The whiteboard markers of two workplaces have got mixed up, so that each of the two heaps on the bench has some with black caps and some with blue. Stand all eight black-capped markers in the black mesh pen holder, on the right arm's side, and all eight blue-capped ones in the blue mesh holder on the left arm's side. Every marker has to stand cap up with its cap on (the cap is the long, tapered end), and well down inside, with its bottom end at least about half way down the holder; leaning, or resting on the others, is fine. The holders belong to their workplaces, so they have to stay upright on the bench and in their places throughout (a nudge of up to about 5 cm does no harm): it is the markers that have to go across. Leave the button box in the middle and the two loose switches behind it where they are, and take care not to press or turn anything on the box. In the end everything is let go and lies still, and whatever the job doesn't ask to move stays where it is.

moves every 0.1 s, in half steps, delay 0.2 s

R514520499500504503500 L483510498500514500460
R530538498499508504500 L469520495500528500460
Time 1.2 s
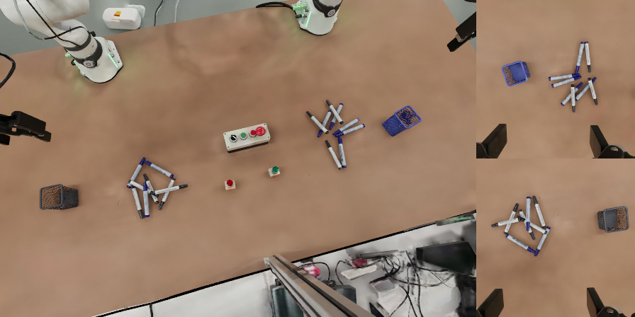C574 R386630295501600501400501490087e350573407 L633619352496600497403495477087e606575467

R538550494496514507460 L464536494500534500460
R532546495496518510460 L476542497500536500460
R528540496495518512460 L483546501500536500462
R532542495495518512460 L479546499500536500472
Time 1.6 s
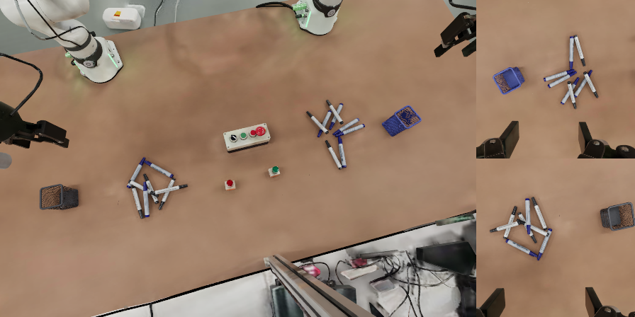C574 R392637295497600500400497498079e351574406 L627624351495600498400495498061e605575467

R532544495493518510464 L476546499499536499481
R530544495495518509474 L480546498499536499490
R530542495495518509483 L482546499500538500500
R531542496493520510493 L482544499500538500500
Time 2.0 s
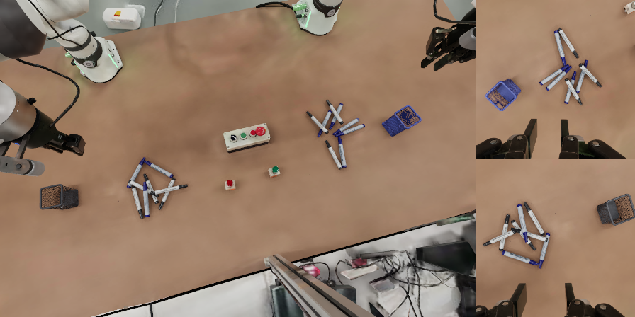C574 R399646294490599498401490512040e354574404 L622634350495600500403495525028e604574468

R532542495493520510500 L481544496499536501500
R531542496493518510500 L481548496499536501500
R530542495493518510500 L480548498499536501500
R531542493492518509500 L479546497499536501500
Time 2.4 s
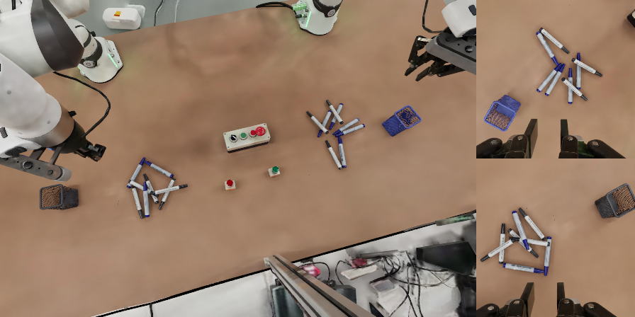C574 R406656294482598496405484526028e357576400 L618643350494600502414494551028e604574469

R532542495492518509500 L479546497500538503500
R531542493492518509500 L481548496500538503500
R531540493490518510500 L481548494499536501500
R532540492490518510500 L480548495499536501500
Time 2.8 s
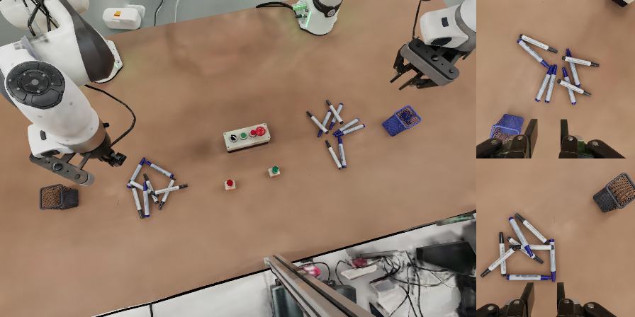C574 R412665293475597494411480540028e361578395 L614653350494600504432493573028e603574468

R532542495489518509500 L482546499500536503500
R532542495490518507500 L483546498500536503500
R531540493490516507500 L481546496497536503500
R532540492490516507500 L480548495497538503500
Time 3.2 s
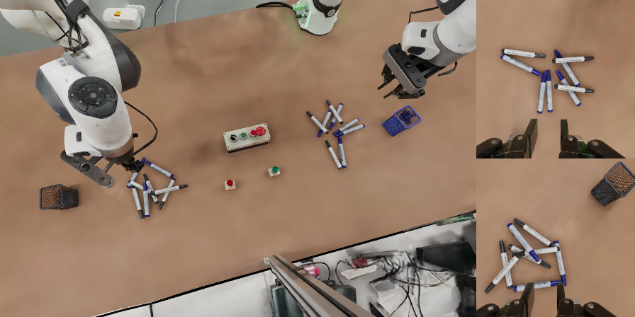C574 R419674292468594492418477553028e366582390 L610663350493600505455492589028e603575465

R531540493490518510500 L481548496500538503500
R531540496490518510500 L481548496500536503500
R532540495489516509500 L481546494499536504500
R531540493488516508500 L483546498497536503500
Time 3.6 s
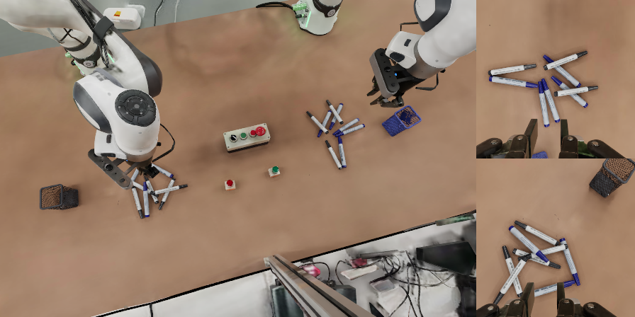C574 R425684291462592490427477565028e372587384 L606673349492599507482492598028e603576463

R529540492488518508500 L483548498499536504500
R531540493489518509500 L481548496499536504500
R531540493489516509500 L483548495499536504500
R531540493486516509500 L483546495499538504500
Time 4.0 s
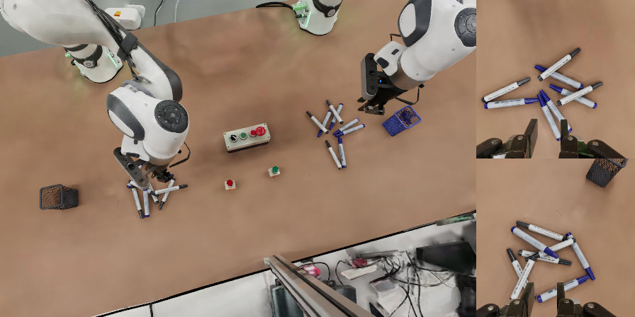C574 R432693291455589488438479575028e379593380 L602683349492599509509492599028e603578459

R531540493486516509500 L481548496499538504500
R531540493488516508500 L484548496499536504500
R532540492488516508500 L484548496499536504500
R531540493486516509500 L484546496499536504500
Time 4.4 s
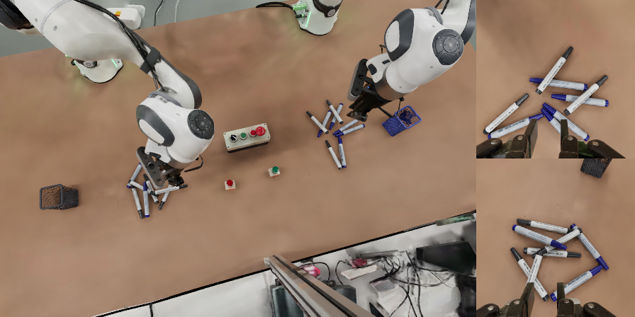C574 R438702290449585486448483584028e388602376 L598693349491599511537493593028e604580454

R532538495486514509500 L483546495499536504500
R534540493485514508500 L484548496499536504500
R527536492486514506500 L487544496499534504500
R522530494489512506500 L489536498499528504500
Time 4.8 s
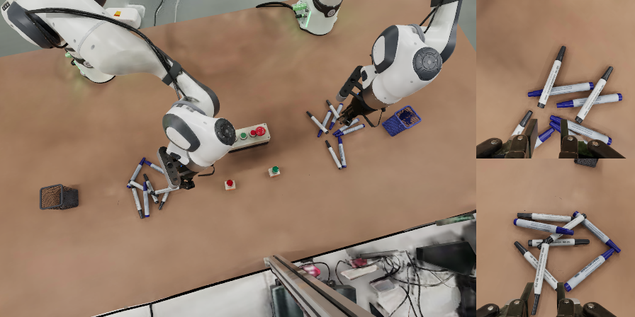C574 R445711290443580484459489591028e397614374 L595703348491599513561496579028e605583448

R520522494490510505500 L490526496497522503500
R513508495494504503500 L494514497499512501500
R507508496496504502500 L496512499499510501500
R504508496496504502500 L497514500500512503500
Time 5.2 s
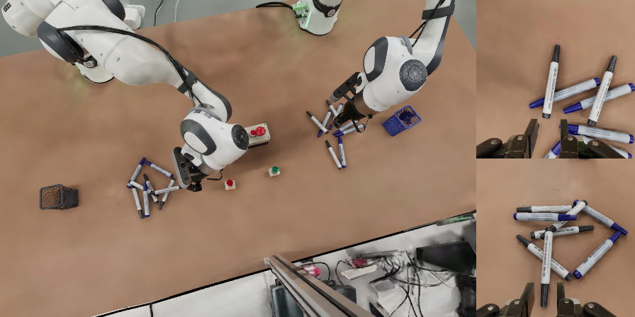C574 R449718289438577483467494594028e403624373 L592710348491599513575498566028e606585444

R508514497496504502500 L496516499500510503500
R510512498494504503500 L497516497499510501500
R507508498494504503500 L496512496499510501500
R507508498496504502500 L496512499500510500500
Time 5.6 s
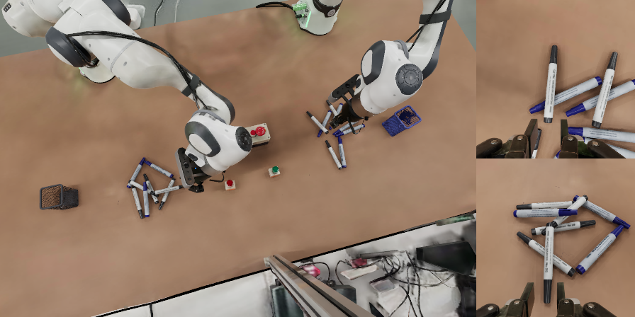C574 R451720289437576482469497595028e405629373 L592713348490599514580499560028e606587443

R507510498496504502500 L496514499499510501500
R503504497 L497506497
hold
R500496497
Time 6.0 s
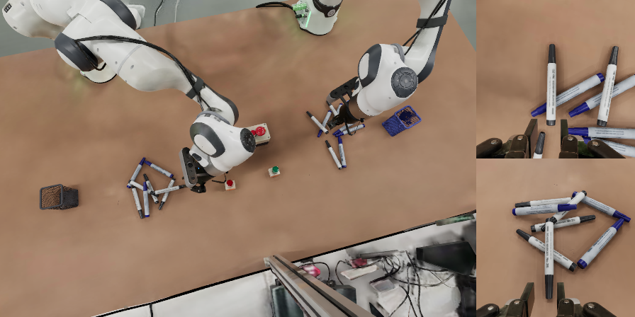C574 R452723288436575482472499596028e407633373 L591716348491599514584500555028e606588442

R500496497
hold
hold
hold
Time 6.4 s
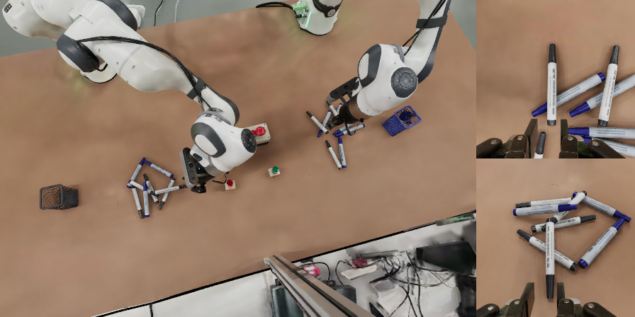C574 R452722288436574482472499596028e407634373 L591716348490599514584500555028e606588441

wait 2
R479520497 L495528506
R461536492500500503500 L492548509501498501500
R463536490 L492552506
R476526491 L497540500
R484518496 L499528501
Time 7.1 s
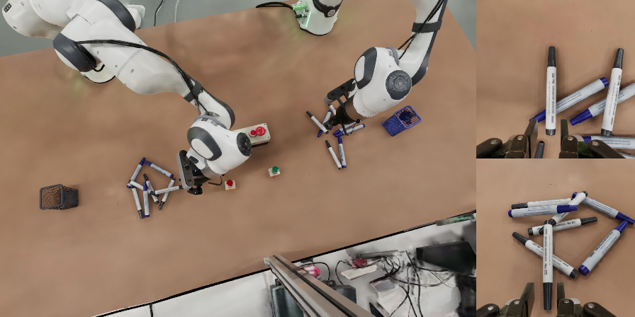C574 R447727287435574482472498596028e406633372 L590722350489598515584501555028e607589440

R480522495 L500530503
R483520492 L499530501
R488510495 L500520497
R493506499 L500514497
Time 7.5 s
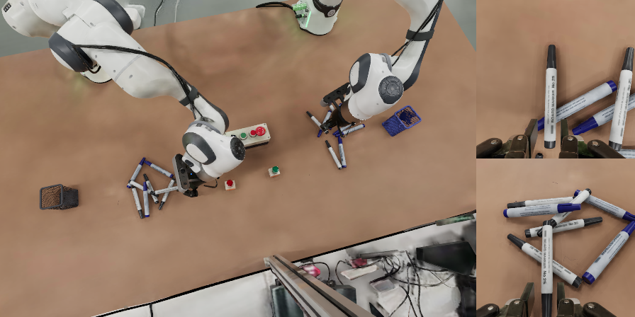C574 R443732286435574482472499596028e405632371 L589728351489598515583501555028e607591437

R491508497 L500516500
R490512496 L500518500
R490512496 L500518500
R493508499 L500512497
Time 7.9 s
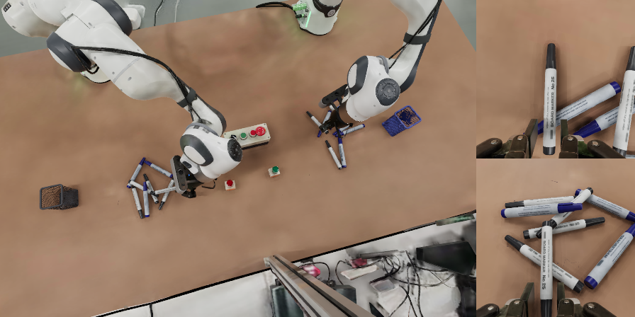C574 R441734285435574482472499596028e404631371 L589731351489598515583501555028e608592436

R496504499499498499472 L501510499500500497472
R497502497499498499472 L501508499500500497472
R497500500499500499475 L500506497500500497474
R499500501500500500485 L501504496499500499484
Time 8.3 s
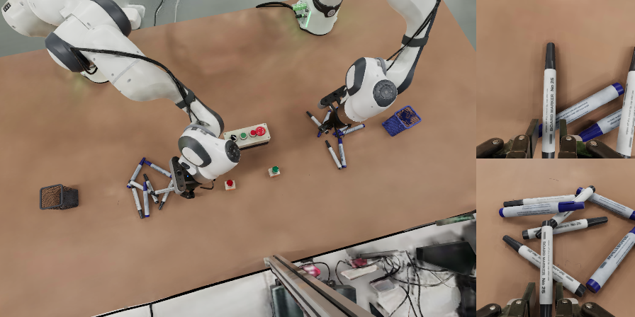C574 R440735285435574482472499596020e404631370 L589733351489598515583501555021e608593435

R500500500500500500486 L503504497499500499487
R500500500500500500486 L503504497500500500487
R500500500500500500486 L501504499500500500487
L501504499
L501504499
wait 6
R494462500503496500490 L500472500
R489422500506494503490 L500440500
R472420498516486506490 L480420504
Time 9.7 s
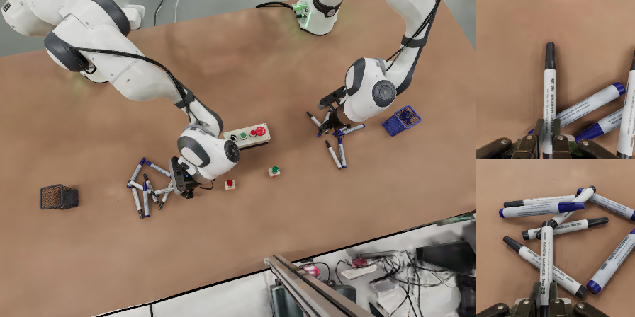C574 R439735285435574481471499596013e403629370 L589733351490598514583501555013e607592436

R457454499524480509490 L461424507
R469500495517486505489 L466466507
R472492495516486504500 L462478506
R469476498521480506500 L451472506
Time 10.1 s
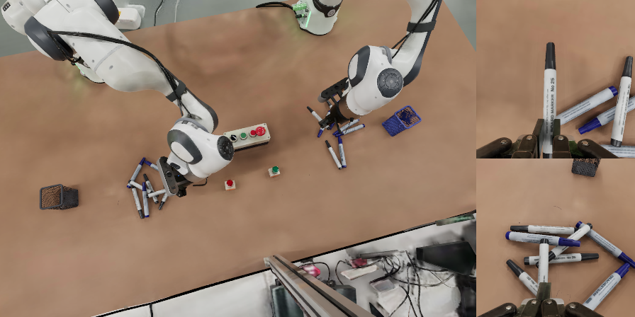C574 R433722284434573483462486591000e399620371 L584720351490599514584501555013e605588441

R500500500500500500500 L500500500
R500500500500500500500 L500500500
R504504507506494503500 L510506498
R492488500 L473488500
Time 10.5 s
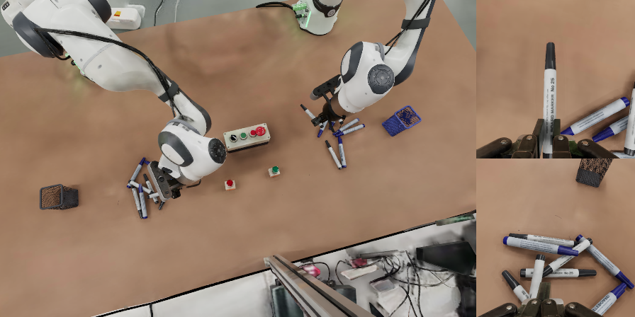C574 R430721283433573484457479588000e396617370 L580718351490598514583500555013e603587442

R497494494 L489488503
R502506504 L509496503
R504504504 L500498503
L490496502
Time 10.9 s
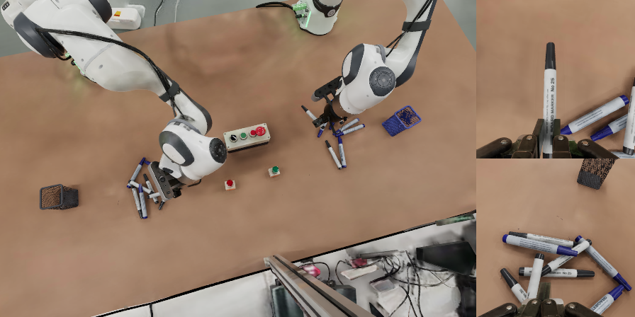C574 R429720284433572484455477587000e397618371 L580718351490598514583500555013e604588441

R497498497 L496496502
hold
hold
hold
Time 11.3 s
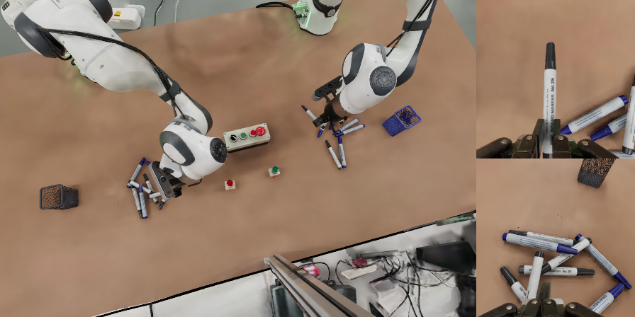C574 R430720284433573485455477587000e397618371 L580718351490598514583500555013e604587441

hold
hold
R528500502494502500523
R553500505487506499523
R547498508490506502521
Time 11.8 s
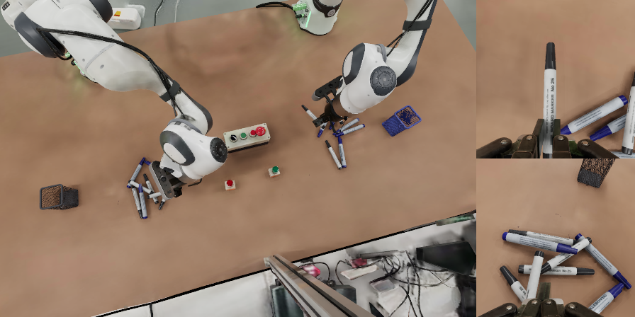C574 R430720284433573484456478587001e398618371 L579718351490598515583501555013e604587441

R533498506490506499511
R528498496487508496500
R533500500487508496500
R523502505492506500500
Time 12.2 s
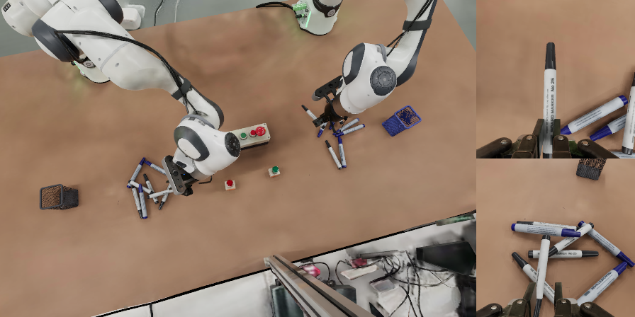C574 R439720285433572481459486590023e402623372 L579718351490598515583501555013e604587441

R516502501493504499500
R514500497493504499500
R517504499493504499500
R517506502493504499500
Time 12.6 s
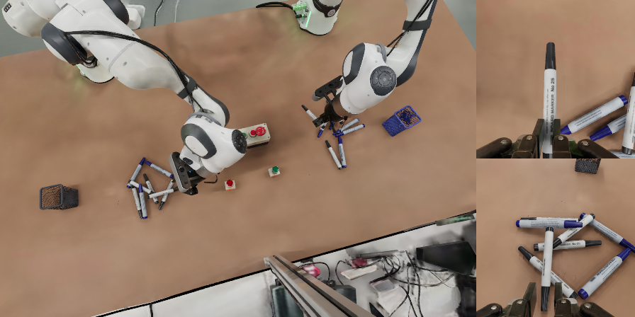C574 R444720285433572479462492592023e404627373 L579718351490598514583501555013e604587441

R513504501493504499500
R513500498493504499500
R514502499494504500500
R508502500
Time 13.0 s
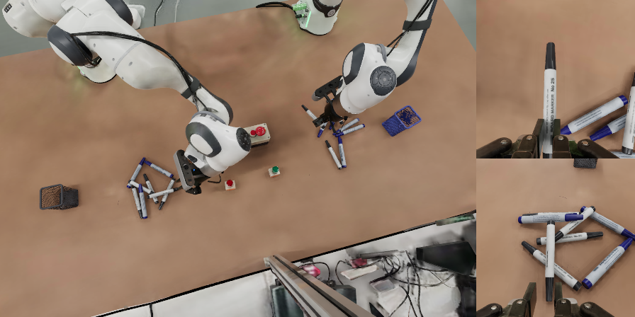C574 R447721286434571477465497594023e406629374 L579718351490598514583501555013e604587441

hold
hold
hold
hold
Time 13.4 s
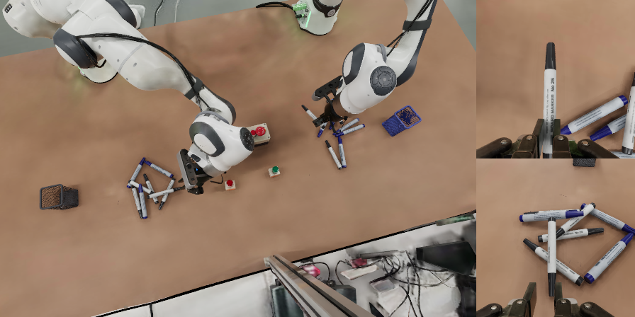C574 R449722286433571477466499594023e407632374 L579718351490598514583501555013e604587441

hold
R480518492
R464534486499498501500
R467534486
R477524490
R483516495
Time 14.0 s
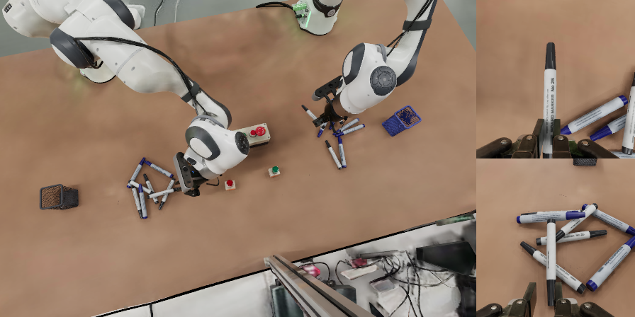C574 R444726284433570477466499594023e406631373 L579718351490598514583501555013e604587441

R478520491
R481520491
R490510493
R493508496
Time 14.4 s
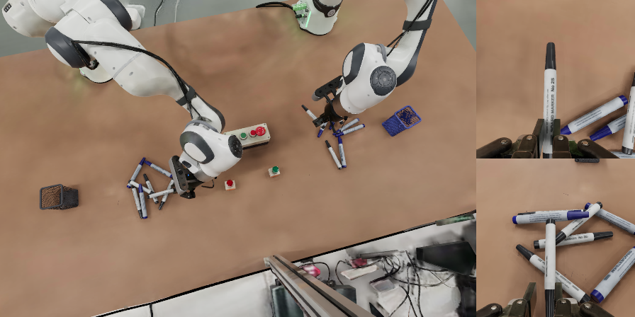C574 R440730283433570476466499594023e404629372 L579718351490598514583501555013e604587441

R491510495
R490512493
R490510493
R493508496
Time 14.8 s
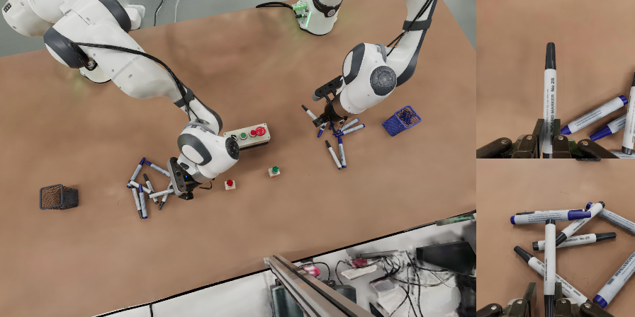C574 R438732282433570476466499594023e404629372 L579718351490598514583501555013e604587441

R496506496499500501476
R497504497499500501476
R499502499499500501479
R500502497499500501487
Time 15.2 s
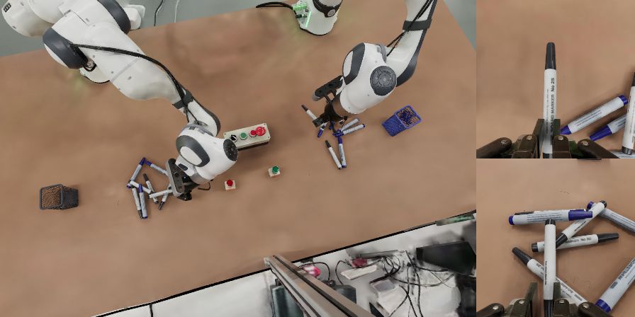C574 R436734281433570476466499594016e404629371 L579718351490598514583501555013e604587441

R499502499499500501487
R500502497499500501487
R501502499
hold
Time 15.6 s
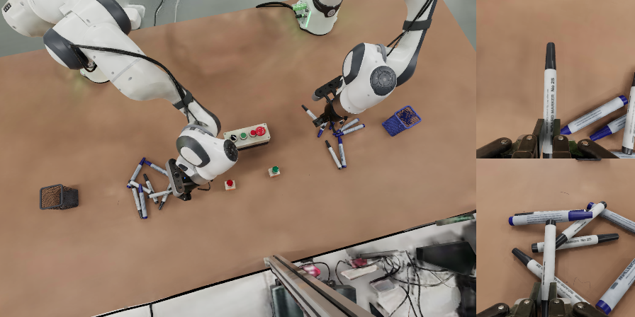C574 R436734281432570476466499594012e404630371 L579718351490598514583501555013e604587441

hold
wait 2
R493462499504496501490 L480476501
R487422499509494503490 L462452503
R470416500519486506490 L442448506
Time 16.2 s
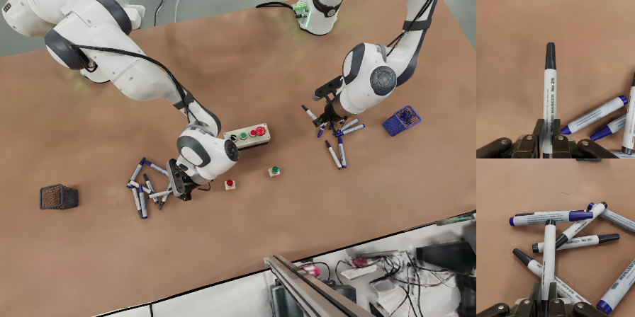C574 R436733281432569476465499594012e403629371 L579717351490598514584501555013e604587442

R458446502527482509490 L438464505
R466492501519488506490 L460492501
R467488497516486506490 L459492500
R466470501524480509490 L450486500
